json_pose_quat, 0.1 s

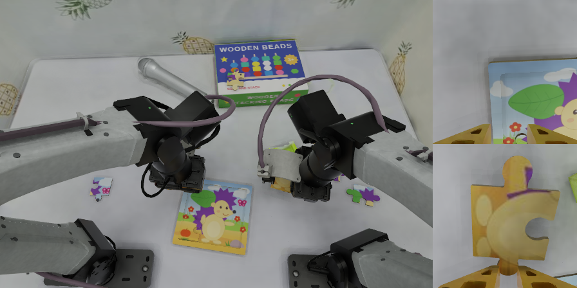R 167 -159 58, 15 6 -99, 98 -17 14, 10. L 162 74 61, 10 -9 -99, -13 -99 8, 23. Camera -77 -8 635, 50 3 -87, 4 -100 -2
{"right": {"position": [0.167, -0.159, 0.058], "rotation": [0.024, 0.759, 0.646, 0.078], "gripper": 0.010}, "left": {"position": [0.162, 0.074, 0.061], "rotation": [0.043, 0.996, -0.065, 0.052], "gripper": 0.023}}

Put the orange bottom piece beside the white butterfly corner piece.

{"right": {"position": [0.172, -0.183, 0.047], "rotation": [0.034, 0.747, 0.660, 0.071], "gripper": 0.004}, "left": {"position": [0.141, 0.061, 0.058], "rotation": [0.057, 0.996, -0.057, 0.049], "gripper": 0.024}}
